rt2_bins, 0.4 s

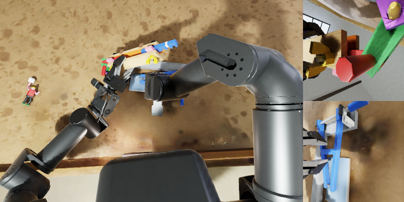R 487 -90 72, 47 -19 -86, 21 97 -11, 34. L 531 51 200, 75 -60 26, 12 53 84, 56. Camera 146 -2 848, 30 -4 -95, -11 -99 0

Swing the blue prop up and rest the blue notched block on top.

0 136 125 116 128 127 129 174 128 128 128 128 128 128 156
